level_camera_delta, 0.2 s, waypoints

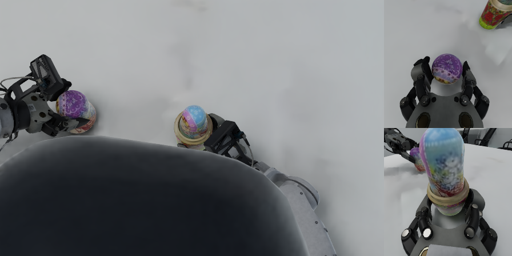R 4 951 348, -73 14 66, 68 7 73, 80. L -239 930 399, 71 57 42, 51 0 -86, 71. Camera 985, 0 94 35, 100 0 0

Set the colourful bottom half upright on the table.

R499501499500500500528 L501505498500501500525
